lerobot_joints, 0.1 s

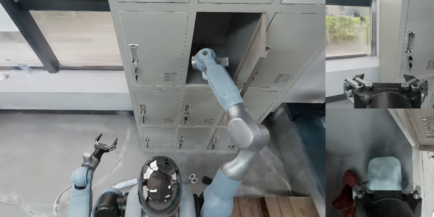R joints 89 74 -117 62 -142 25 69, 685 -284 1007, 55 -34 -77, -82 -6 -56, 82. L joints 95 -62 -71 -135 -40 34 22, 418 330 708, 93 -25 -28, -26 -97 0, 104. Camera -101 -7 1778, 56 1 -83, 2 -100 0
{"right_j1.pos": 89.4, "right_j2.pos": 73.9, "right_j3.pos": -116.7, "right_j4.pos": 61.8, "right_j5.pos": -142.3, "right_j6.pos": 24.7, "right_j7.pos": 69.1, "right_grip.pos": 79, "left_j1.pos": 95.2, "left_j2.pos": -61.8, "left_j3.pos": -70.8, "left_j4.pos": -134.7, "left_j5.pos": -40.4, "left_j6.pos": 34.1, "left_j7.pos": 21.6, "left_grip.pos": 100}

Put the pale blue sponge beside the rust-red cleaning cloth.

{"right_j1.pos": 89.6, "right_j2.pos": 73.7, "right_j3.pos": -116.7, "right_j4.pos": 62.6, "right_j5.pos": -142.3, "right_j6.pos": 25.3, "right_j7.pos": 68.3, "right_grip.pos": 97, "left_j1.pos": 95.2, "left_j2.pos": -61.8, "left_j3.pos": -70.8, "left_j4.pos": -134.7, "left_j5.pos": -40.4, "left_j6.pos": 34.1, "left_j7.pos": 21.6, "left_grip.pos": 100}
